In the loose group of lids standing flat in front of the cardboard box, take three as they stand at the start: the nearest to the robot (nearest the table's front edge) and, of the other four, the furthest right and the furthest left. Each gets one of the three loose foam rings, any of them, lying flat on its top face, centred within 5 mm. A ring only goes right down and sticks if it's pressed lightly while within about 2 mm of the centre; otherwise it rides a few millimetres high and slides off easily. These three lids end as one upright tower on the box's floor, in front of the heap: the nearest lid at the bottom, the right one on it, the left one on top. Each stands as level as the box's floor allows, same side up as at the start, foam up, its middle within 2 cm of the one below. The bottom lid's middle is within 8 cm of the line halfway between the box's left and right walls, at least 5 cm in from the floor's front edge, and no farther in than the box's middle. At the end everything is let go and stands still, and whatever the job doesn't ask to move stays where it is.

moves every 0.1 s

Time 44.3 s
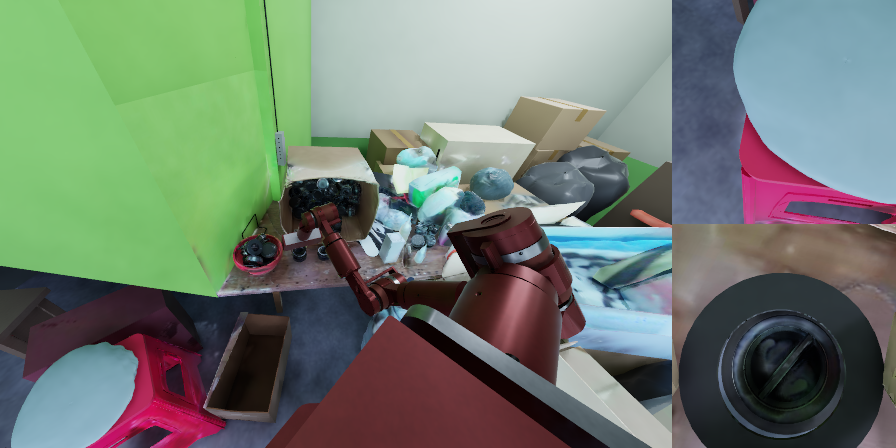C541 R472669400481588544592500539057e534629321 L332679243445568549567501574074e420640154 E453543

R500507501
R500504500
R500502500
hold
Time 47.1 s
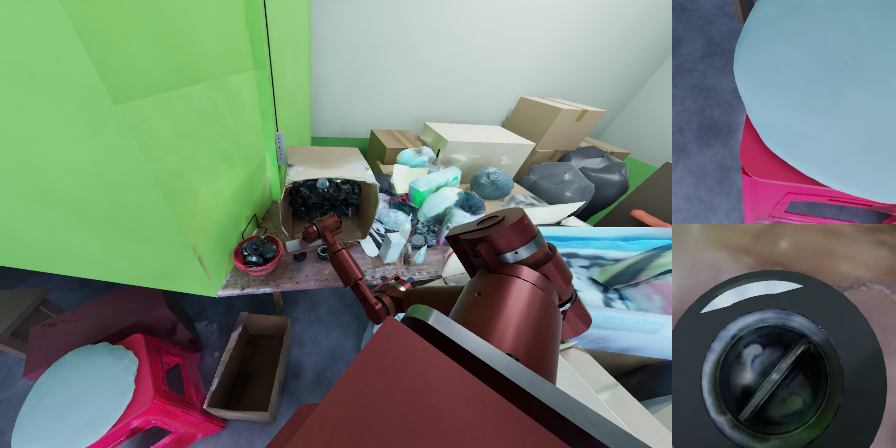C541 R472675401477582553592500539073e540633316 L332679243445568549567501574074e420640154 E453543

R500512500516499506500
R501511499511499504500
R501508499507499502500
R500504500503500501500
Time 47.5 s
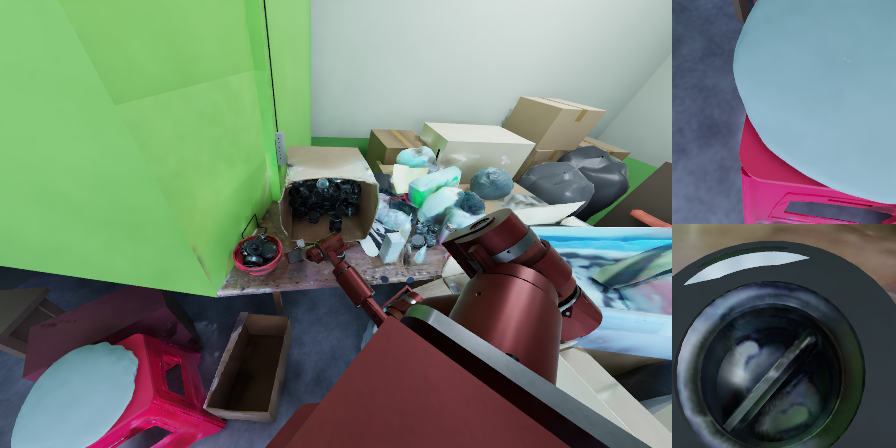C541 R472678401472571564592500540073e547638308 L332679243445568549567501574074e420640154 E453543

hold
hold
hold
hold
R500500500500500500477
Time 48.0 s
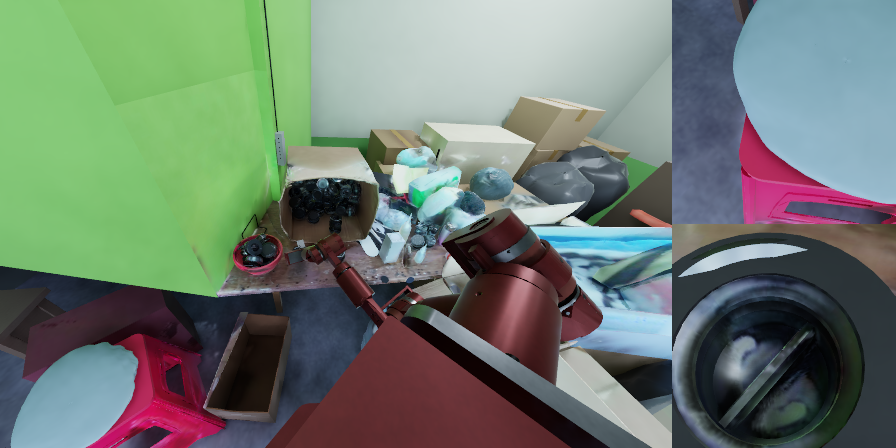C541 R472679401472571564592500540067e547638308 L332679243445568549567501574074e420640154 E453543

R500500500500500500477
R500500500500500500491
R500500500500500500491
R500499501500500500491
R500488500
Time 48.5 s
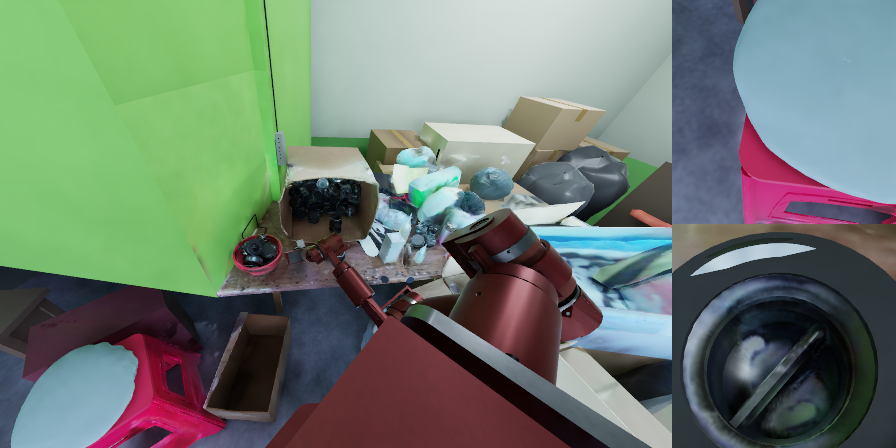C541 R472678401472571564592500540060e547638309 L332679243445568549567501574074e420640154 E453543

R500477500
R500460500
R500447500
R507453509
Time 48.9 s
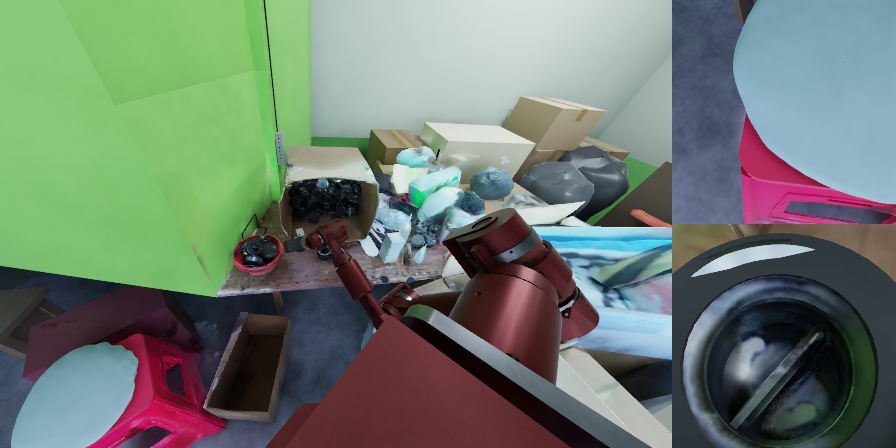C541 R473660401472571564591500540060e544636312 L332679243445568549567501574074e420640154 E453543

R514463517498500500490
R528478532496500500490
R539489544496500500490
R545493549496501499490
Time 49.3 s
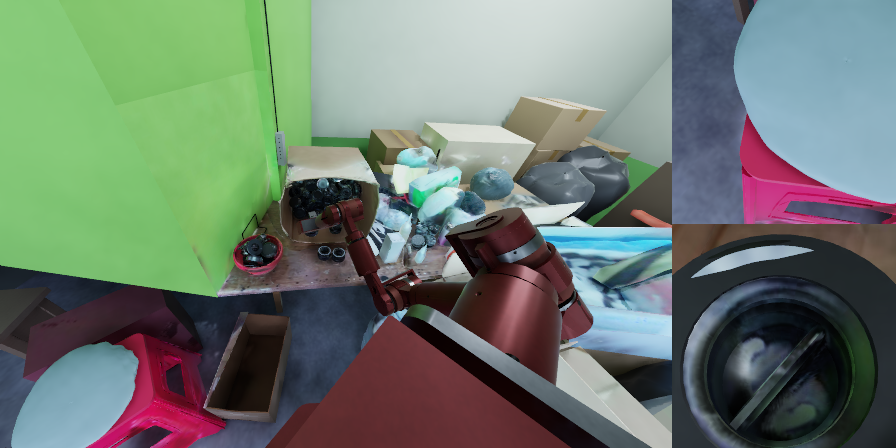C541 R486652416472575560591501541060e546632325 L332679243445568549567501574074e420640154 E453543

R546493550495501498490
R545493549496501499490
R543492548497500500490
R536499539
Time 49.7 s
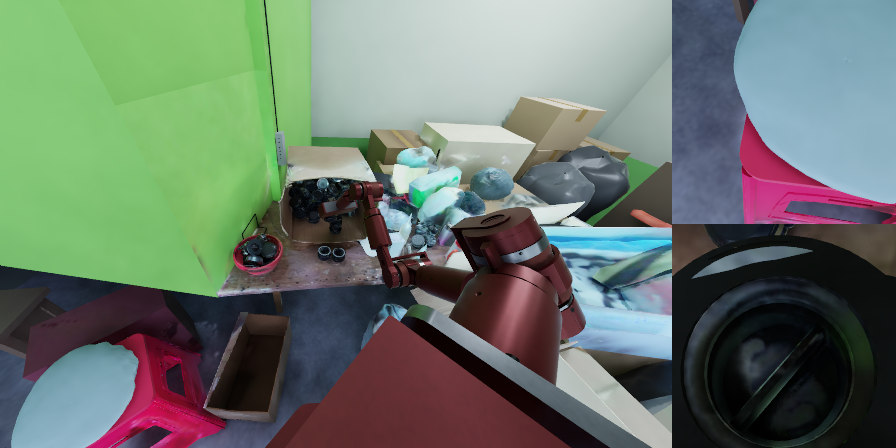C541 R504650437474579556591502540060e553626340 L332679243445568549567501574074e420640154 E453543

R528504531
R516509517
R506511506
R501506502
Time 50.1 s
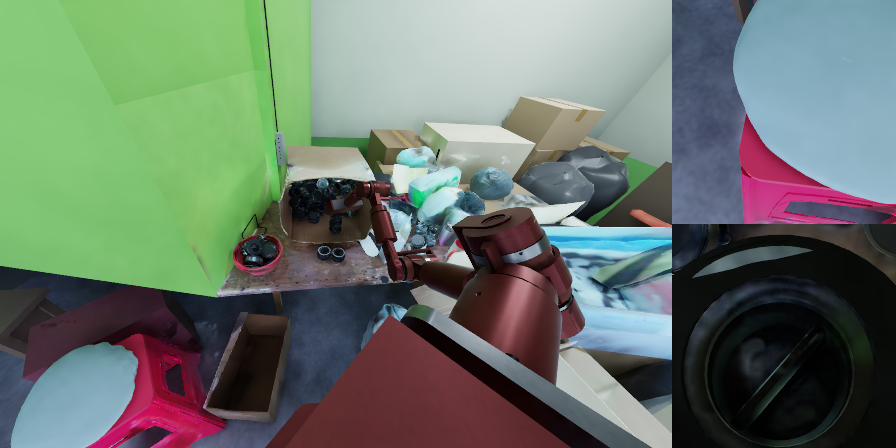C541 R510653444474579556592502540060e556624343 L332679243445568549567501574074e420640154 E453543

hold
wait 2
R500500499
R501501499
R501502500
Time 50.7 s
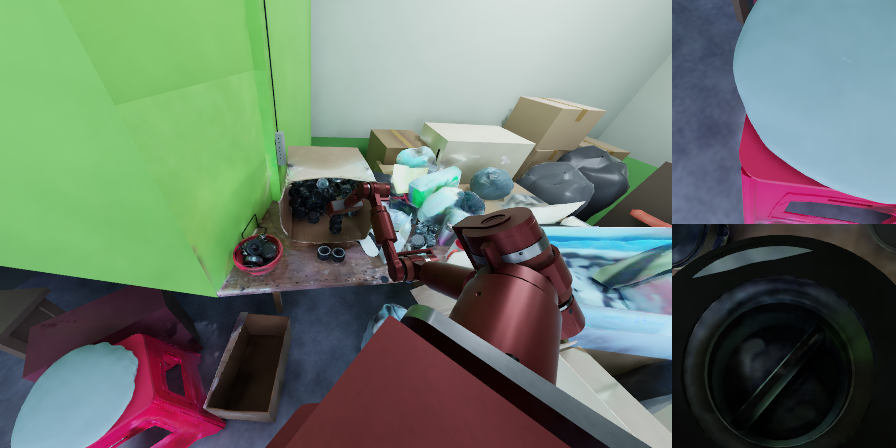C541 R510654444474579556592502540060e557624343 L332679243445568549567501574074e420640154 E453543

R500503500
R500502499
R500502499
R500503500
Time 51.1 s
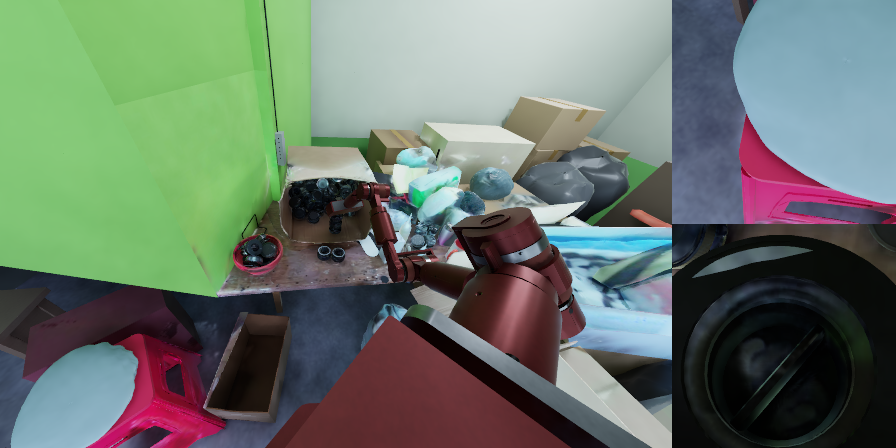C541 R510655444474579556592502540060e557624343 L332679243445568549567501574074e420640154 E453543

R500502500
R500500500
hold
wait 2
R500500500500500500515
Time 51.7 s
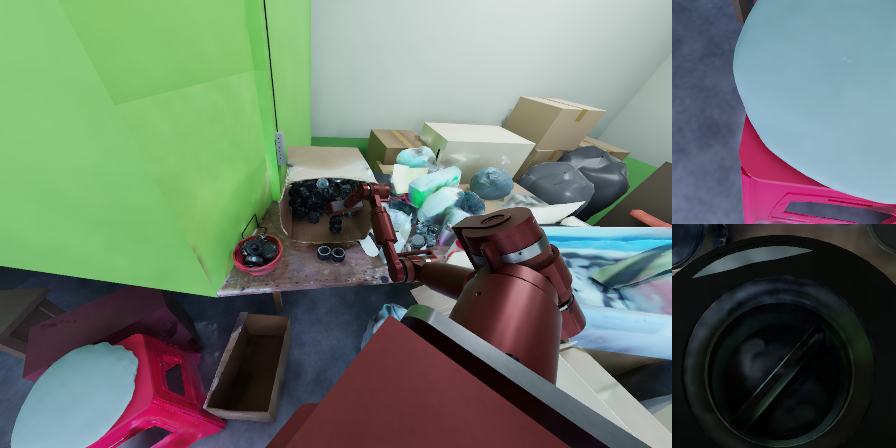C541 R510655444474578556592502540064e557625342 L332679243445568549567501574074e420640154 E453543

R500500500500500500515
R505499491
R509498481
R515497466
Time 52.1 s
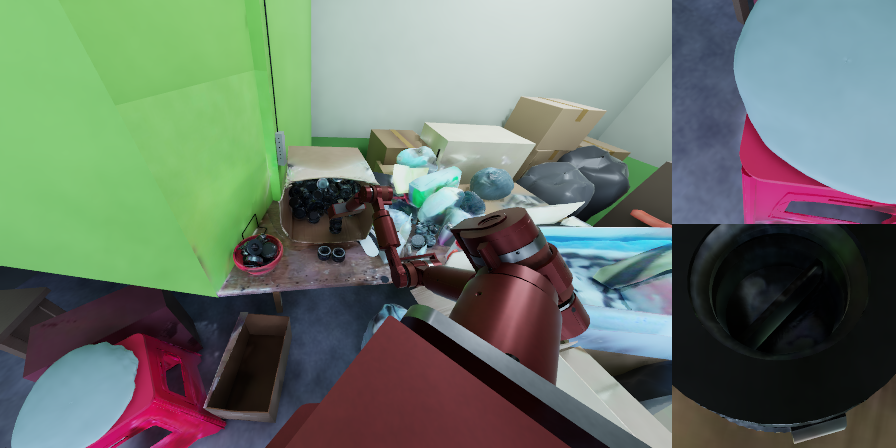C541 R513654438474579556591502540073e560628339 L332679243445568549567501574074e420640154 E453543

R520497455
R519499458
R517498464
R512498476
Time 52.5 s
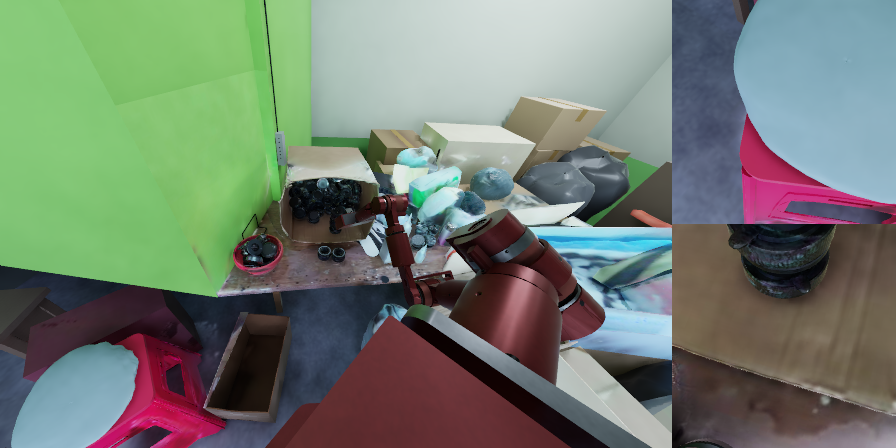C541 R520653421474579556591501540073e569634328 L332679243445568549567501574074e420640154 E453543

R507500486
R502499495
hold
hold
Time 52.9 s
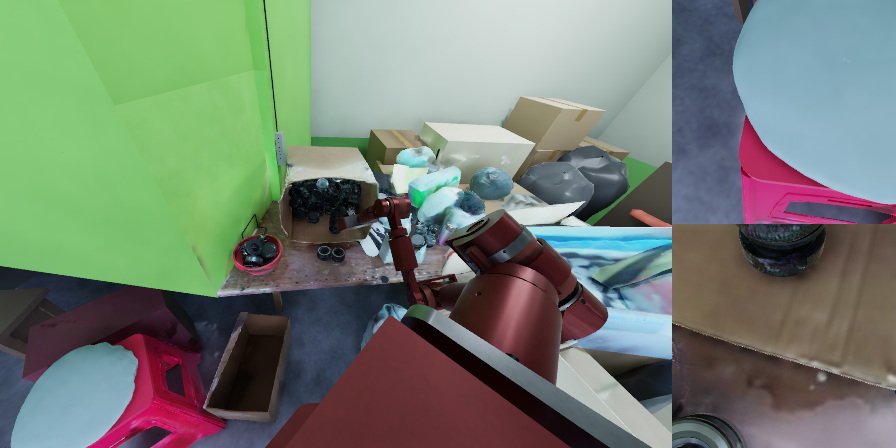C541 R522653419474579556591501541073e570635326 L332679243445568549567501574074e420640154 E453543

hold
hold
hold
hold
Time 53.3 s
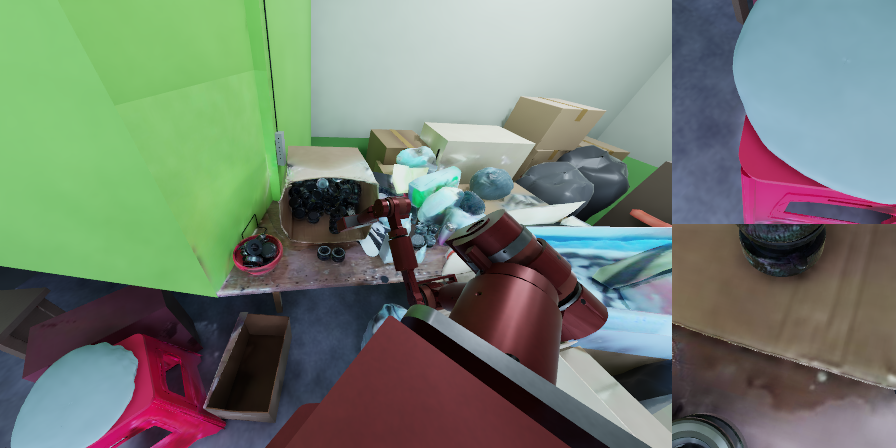C541 R521653419474579556591501541073e570635326 L332679243445568549567501574074e420640154 E453543

hold
hold
hold
hold
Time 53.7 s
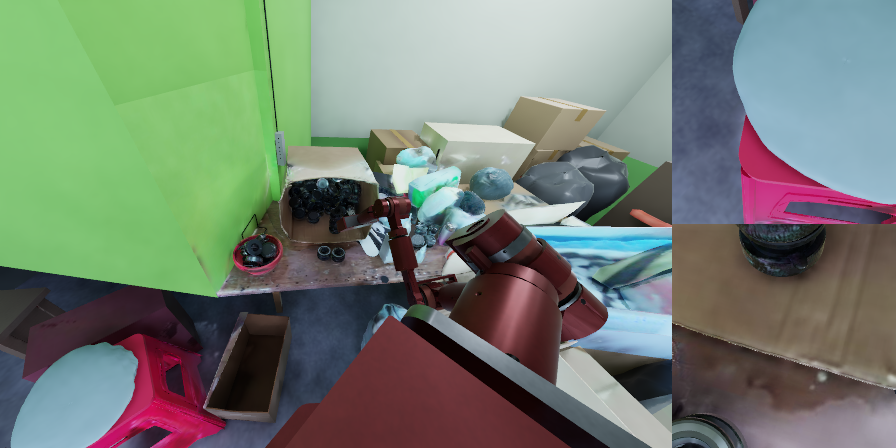C541 R521653419474579556591501541073e570635326 L332679243445568549567501574074e420640154 E453543

hold
hold
hold
hold
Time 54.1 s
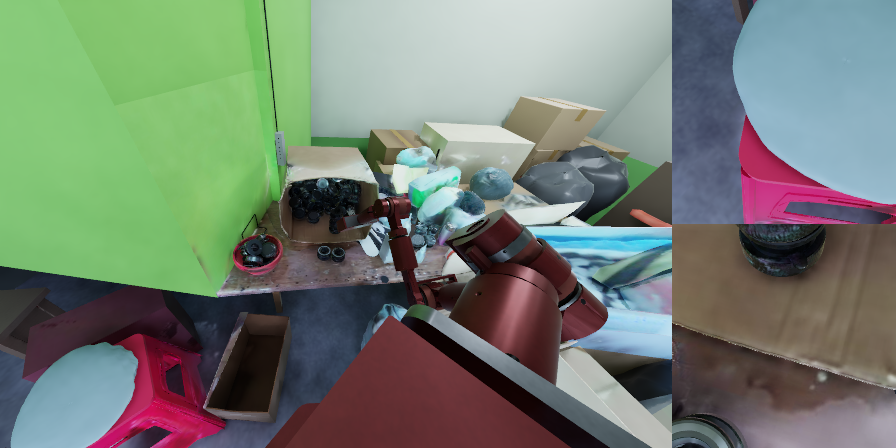C541 R521653419474579556591501541073e570635326 L332679243445568549567501574074e420640154 E453543

done
